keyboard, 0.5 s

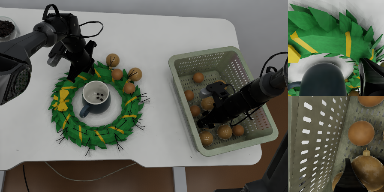R 305 816 290, -31 95 -1, 85 28 44, 47. L -81 805 446, 32 95 3, 42 -17 89, 0. Camera 850, 11 90 41, 99 -12 0

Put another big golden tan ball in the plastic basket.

R> a1 r16 w2 l1 z12
